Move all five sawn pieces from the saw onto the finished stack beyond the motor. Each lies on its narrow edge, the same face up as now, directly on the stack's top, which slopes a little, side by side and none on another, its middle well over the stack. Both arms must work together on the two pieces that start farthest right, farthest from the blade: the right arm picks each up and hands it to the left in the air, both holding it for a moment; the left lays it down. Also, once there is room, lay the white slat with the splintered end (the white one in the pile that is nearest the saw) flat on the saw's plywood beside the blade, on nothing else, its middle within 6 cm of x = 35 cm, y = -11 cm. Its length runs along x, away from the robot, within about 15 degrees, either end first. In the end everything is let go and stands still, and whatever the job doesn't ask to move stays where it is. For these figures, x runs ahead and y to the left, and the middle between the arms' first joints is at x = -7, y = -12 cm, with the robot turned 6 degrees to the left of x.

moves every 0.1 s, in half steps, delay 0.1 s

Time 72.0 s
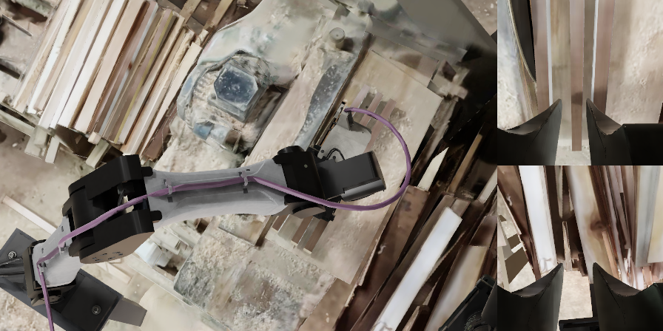C573 R580723257532585542579501439029 L532752311524590537587497451024

L503504495500502500500
L503504498
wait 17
L500508500500500503500
L498516501
L498516501498500504500
L497520500498500507500
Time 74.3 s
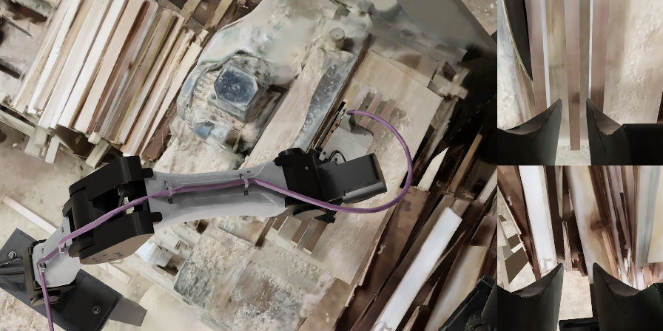C573 R580723257532585542579501439029 L532752310525590537586496449024

L494526499498500507500
L494524499498500507500
L496520501498500507500
L494524499498500507500
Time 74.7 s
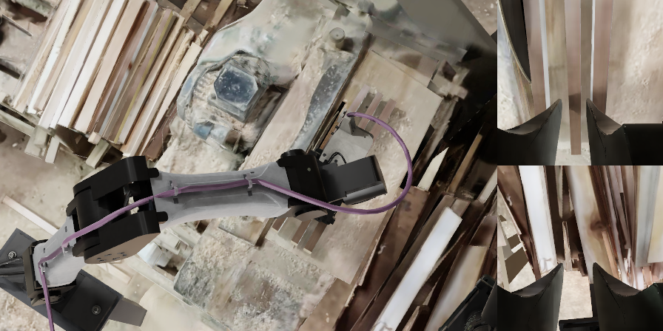C573 R580723257532585542579501439029 L532755310523590536586498449024

L494524499498500507500
L494522499498500507500
L494524499498498507500
L494524499498498507500
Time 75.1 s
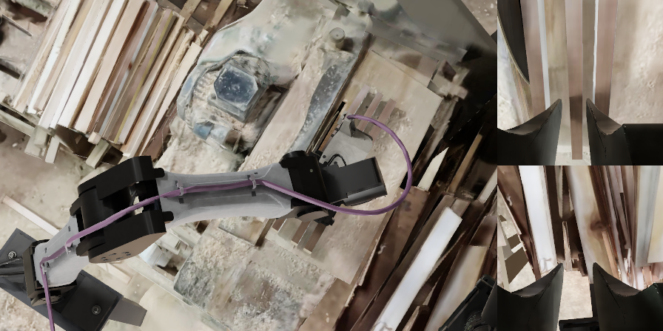C573 R580723257532585542579501439029 L531757310521591536586500449024

L496518498
L497512500
L497508500
L497508500
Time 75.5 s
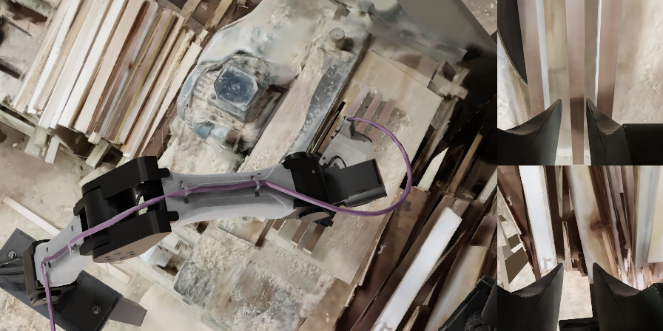C573 R580723257532585542579501439029 L531759310520591535586501449024

L497508500
L498508501
L497508500
L500506500
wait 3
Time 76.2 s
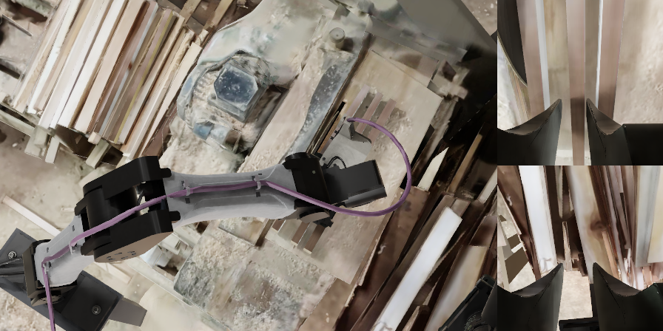C573 R580723257532585542579501439029 L531760310519592535586501449024

L500500500498500501475
L503500500500500500475
L504496502499500498488
L504496502499498498488
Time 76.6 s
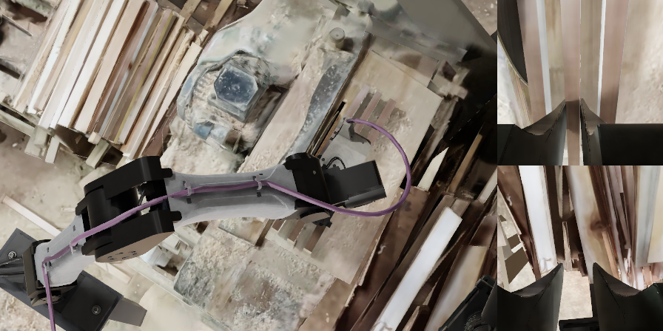C573 R580723257532585543579501439029 L530760310518592535586502449012

L506496501499498498488
L512456503501498489490
L519416505504500479490
L519400505505500473490
L522384505506500469490
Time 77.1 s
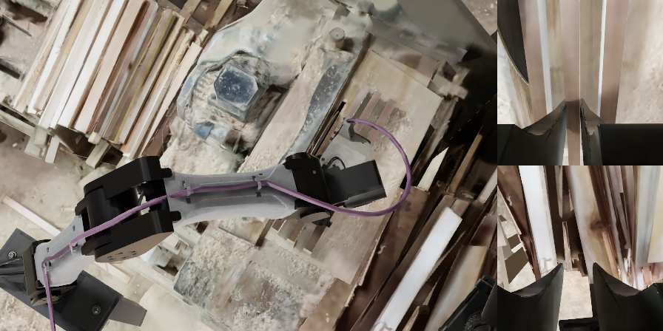C573 R580723257532585543579501439029 L530759310519592535586502449012

L503370523507498474490
L483368539508496481490
L459392548504496486490
L445410559504496486490
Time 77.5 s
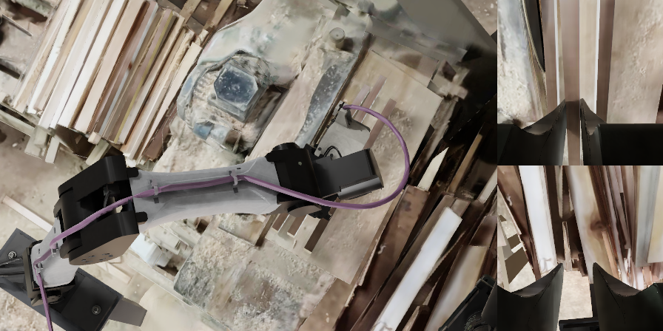C573 R580723257532585543579501439029 L529745311525590537586497450012

L439434548503498488490
L430462543502500493490
L431478542
L424482550502502496490
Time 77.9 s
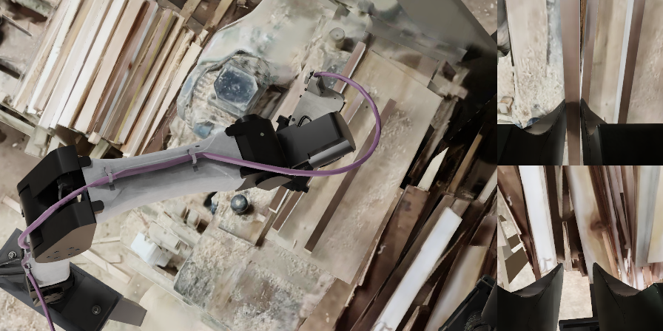C573 R580723257532585543579501439029 L520738320527588540588495453012

L448478534503502495490
L448476534503502495490
L443478538505502493490
L428480547505500493490
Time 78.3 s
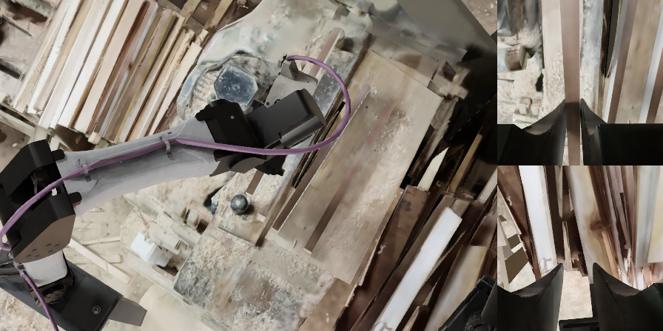C573 R580723257532585543579501439029 L510738326525588541589496454012

L423478554505500493490
L424476552505502493490
L431480545505504493490
L432482543506504495490
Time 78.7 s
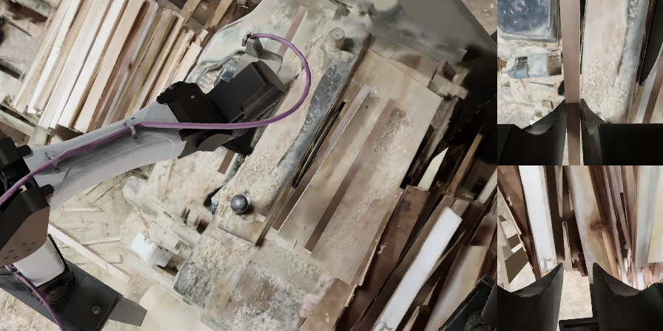C573 R580723257532585543579501439029 L498738335524587543590496457012

L431482542505504496490
L439482538505504496490
L438482541506504495490
L435482541506504495490
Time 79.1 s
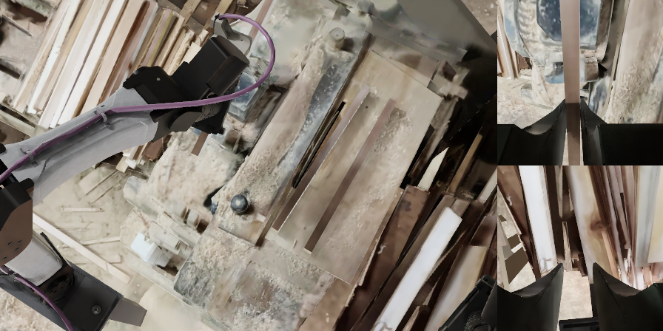C573 R580723257532585543579501439029 L487738343523586545591498459012

L442484536506504495490
L440482537506504495490
L439482538506506495490
L445482533505506493490
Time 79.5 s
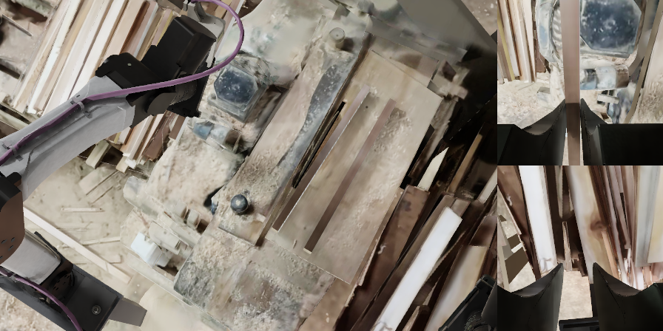C573 R580723257532585543579501439029 L477738351521586547592499461012

L448496534503506495490
L448508534500506497490
L448516531497504500490
L443518535
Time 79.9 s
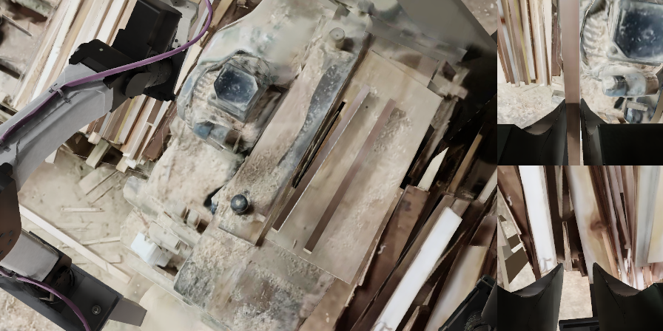C573 R580723257532585543579501439029 L467738358520586548593499462012

L439520538500504497490
L445512536503504498490
L445516533503504498490
L445524533502506496490
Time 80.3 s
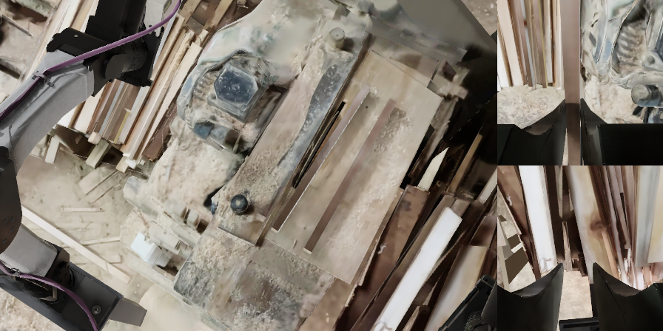C573 R580723257532585543579501439029 L457740365518585549593500464012

L442528533
L441536529499506498490
L444540529499508498490
L442546530499508498490
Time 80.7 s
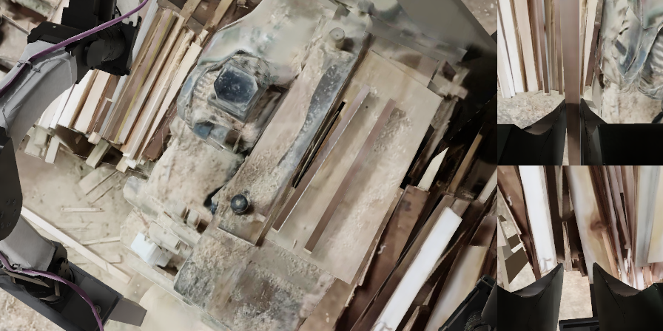C573 R580723257532585543579501439029 L447745372518585550594501466012

L443554528499508498490
L447560524499508498490
L451564518496508498490
L469546506498508497490
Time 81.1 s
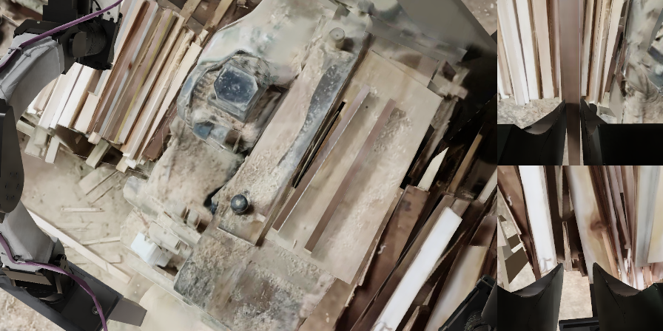C573 R580723257532585543579501439029 L437753378516585550594502466012

L471550505498508497490
L472554510500508497490
L463572511498506497490
L460582504496504498490
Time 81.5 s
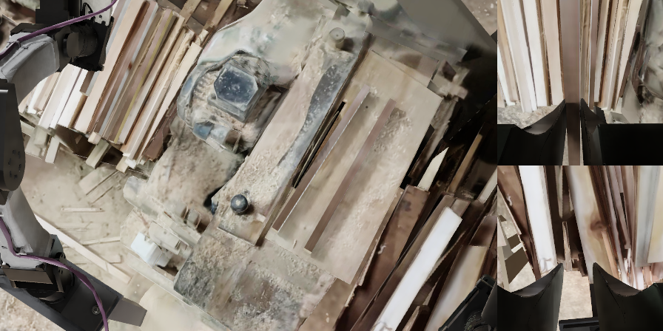C573 R580723257532585543579501439029 L431762381516585549594503465012

L462582504496506498490
L468570502498506497490
L474572500498506497490
L476574499499506496490
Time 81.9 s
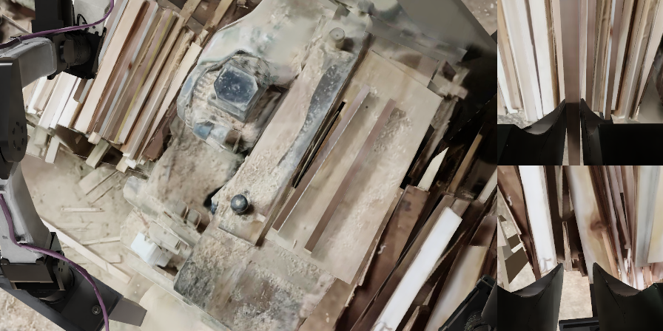C573 R580723257532585543579501439029 L424775383514587548594504465012

L479570493498506497490
L483576485496506495490
L489578486499504496490
L493572485499504493490
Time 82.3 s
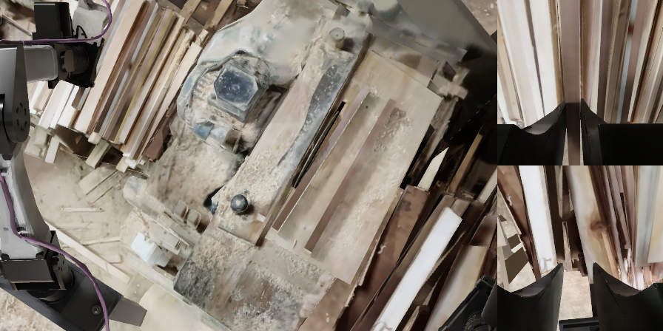C573 R580723257532585543579501439029 L420787384514587548593505465012

L497570477497504492490
L498560478498504494490
L501550482498504494490
L501544482498504494490
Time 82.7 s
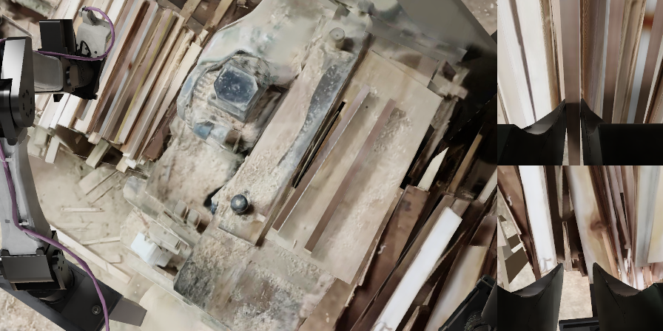C573 R580723257532584543579501439029 L420799383514587547593504464012

L500536484501504494490
L500530487501502494490
L502520486499502493490
L497516487499500496490
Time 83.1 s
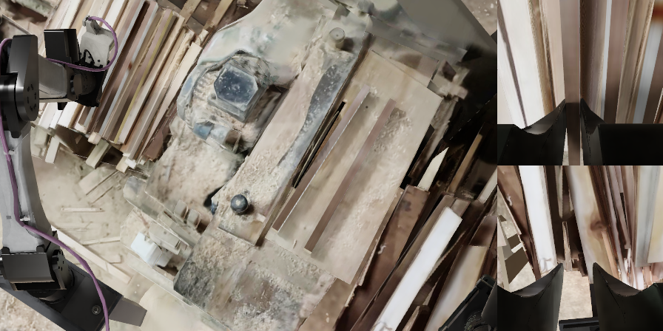C573 R580723257532584543579501439029 L420805381514587547593504464012

L494514489499498496490
L493516488498496497490
L499514486
L504512486498500497490
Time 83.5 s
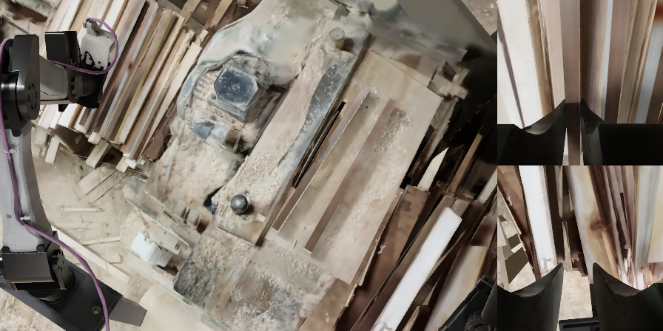C573 R580723257532584543579501439029 L419806382514587548593505464012

L507512487
L506512485
L503512485
L502512486
L503512488
L502512486
L504512486
L504512486
L503512488
L502512486
L501506492499500498520
L499500498498500501520
L499458524511500501517
L498414552523500500500
L504390547523500500500
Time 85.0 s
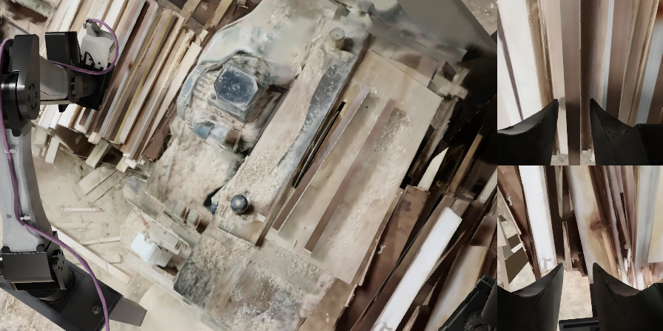C573 R580723257532584543579501439029 L419805382514587548593505464032

L509374537519502498500
L517376515512502498500
L520384497506502498500
L524374501509502498500
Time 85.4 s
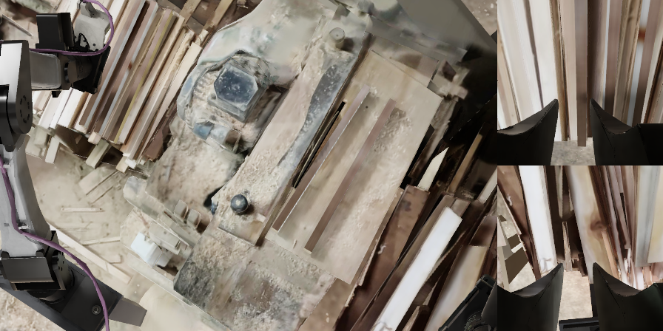C573 R580723257532584543579501439029 L420790385514584552593507464032

L524360511513502497500
L525356506513502497500
L528354503513502497500
L538350496512502496500
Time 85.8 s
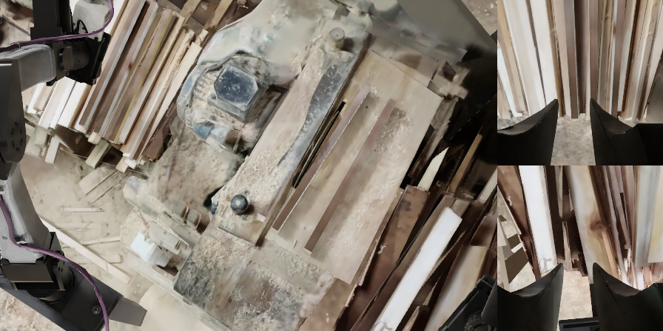C573 R580723257532584543579501439029 L424773382515585550592506461032

L547348491512502496500
L559352481513502494500
L569356474513500494500
L580372462511500494500
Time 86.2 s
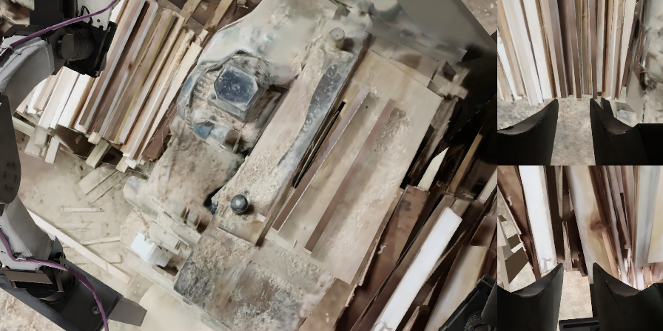C573 R580723257532584543579501439029 L432755376517586548591505458032

L586384457509498493500
L581408461509496493500
L574426464509494493500
L559440471508494494500
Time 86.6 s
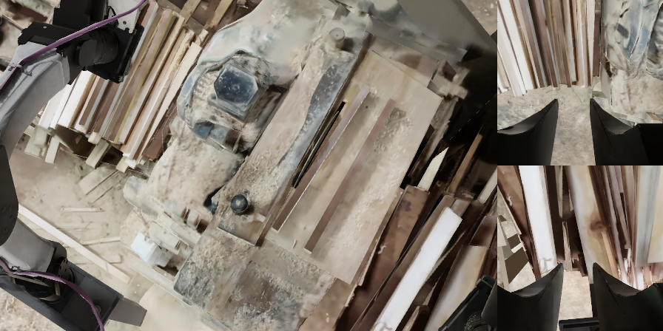C573 R580723257532584543579501439029 L447742367520586547589504455032

L559448468507494492500
L564450468508494491500
L554452472508494491500
L556456471507494492500
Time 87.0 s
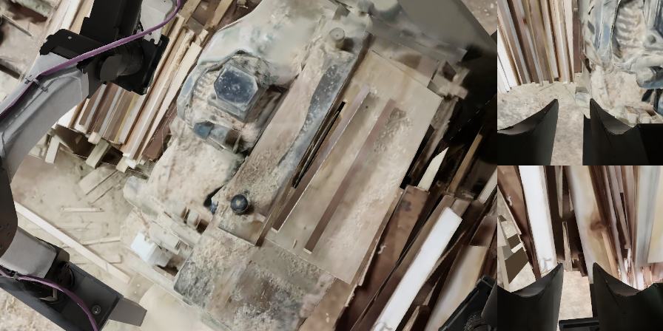C573 R580723257532584543579501439029 L458738360521587545588503453032

L559462468507494492500
L556462474508494491500
L554476472505494493500
L553488471500492497500
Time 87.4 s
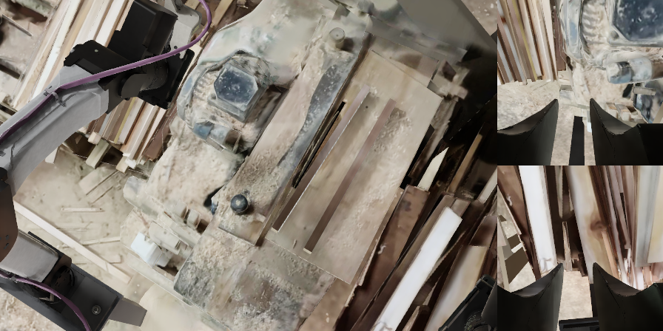C573 R580723257532584543579501439029 L467738354522587544588502452032

L553496471498494497500
L559494471498494497500
L562490469499492496500
L559484474502494496500
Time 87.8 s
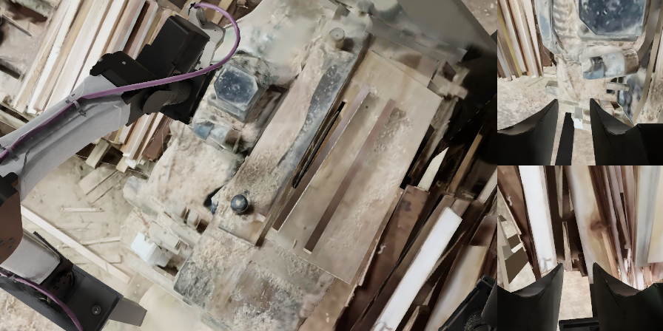C573 R580723257532584543579501439029 L477739347521589541588501452032

L560482473503492495500
L563484470502492496500
L559484471501494494500
L563484470501494494500
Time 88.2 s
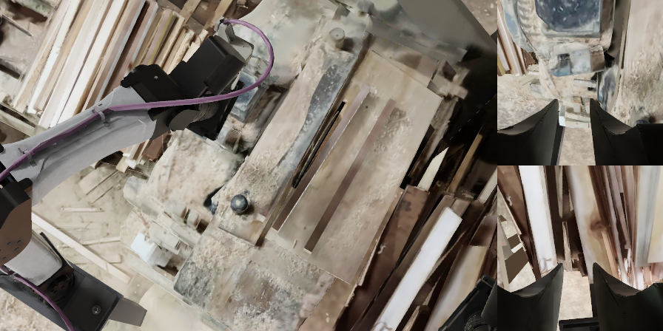C573 R580723257532584543579501439029 L487739340522589540587501451032

L565484469501492494500
L568484467502494493500
L568486464502494493500
L568484464501494494500
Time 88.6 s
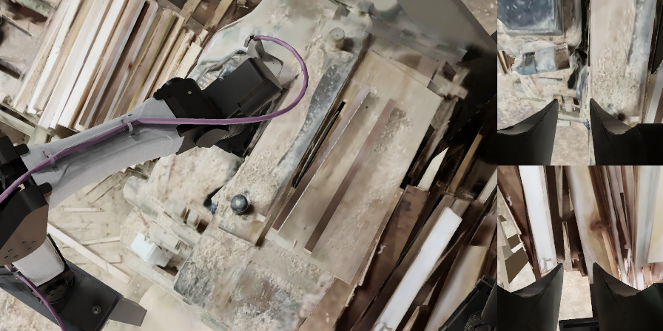C573 R580723257532584543579501439029 L498738333523589539586500450032

L573484463501494494500
L575484463501494494500
L576484460501494494500
L577484462499492493500
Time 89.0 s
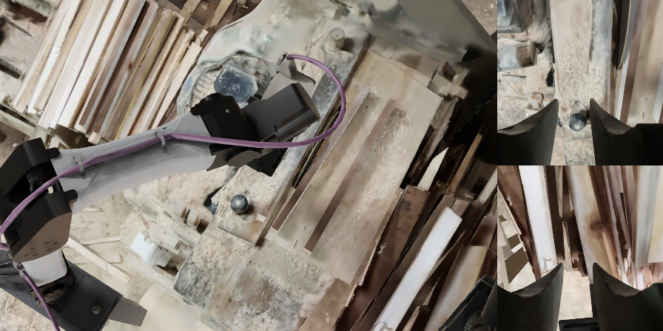C573 R580723257532584543579501439029 L509738325523590537586500448032

L553486476502492493500
L552488479502492493500
L557486472501494494500
L570486465501496494500
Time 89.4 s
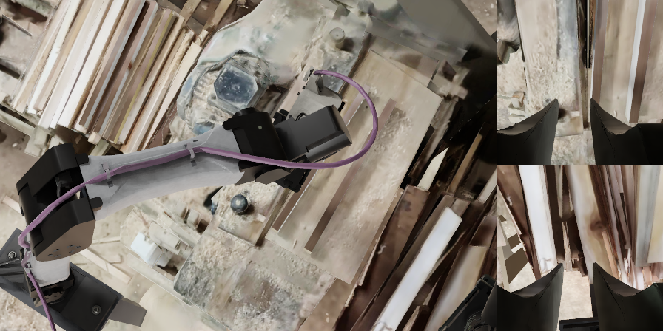C573 R580723257532584543579501439029 L519737319523590537586499449032

L573494460499496496500
L573500460499496493500
L560502470499496493500
L556516474499496493500
